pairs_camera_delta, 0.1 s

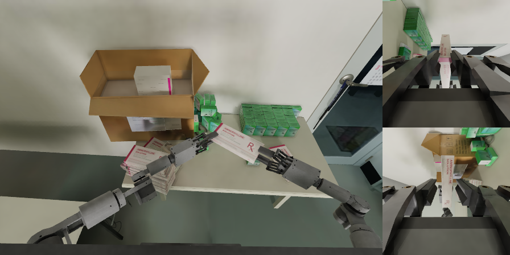R 281 106 743, -82 -43 38, 0 67 74, 38. L 99 41 797, 84 -39 38, 2 -67 -74, 16. Base. Camera 932, 0 -67 -75

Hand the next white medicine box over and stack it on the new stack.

R: position x=-15 y=-8 z=+7 rotation rx=+0.1 ry=+0.1 rz=-0.2 grip=-11 | L: position x=+0 y=+0 z=+0 rotation rx=+0.1 ry=+0.0 rz=+0.0 grip=-16 | base forward=+0 left=+0 turn_left=+0.1
